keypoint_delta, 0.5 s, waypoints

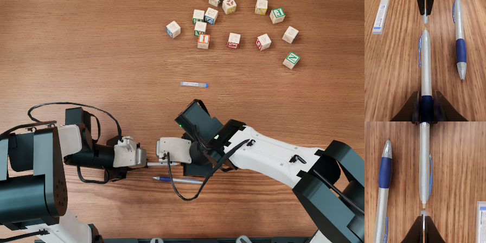R 8 868 184, -40 92 -2, -1 2 100, 5. L -95 883 183, 79 61 -1, 1 -2 -100, 17. Camera 898, 0 95 32, 100 0 0

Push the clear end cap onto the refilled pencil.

R499505499500500506500499497 L500500500500500504500500495
